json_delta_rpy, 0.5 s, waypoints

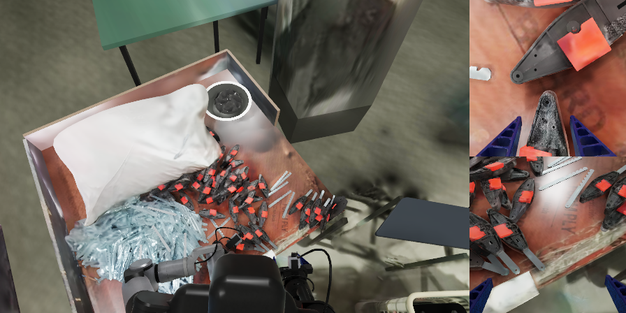R 238 -217 136, 80 12 -59, 14 -99 -2, 103. L 267 47 20, 30 -12 -94, -69 -71 -13, 47. Camera 48 4 1377, 47 1 -88, 4 -100 1

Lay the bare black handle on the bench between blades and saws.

{"left": {"position": {"x": -13.1, "y": 6.1, "z": 36.0}, "rotation": {"roll": 0.0, "pitch": 0.1, "yaw": -0.1}, "grip": 0.47}}
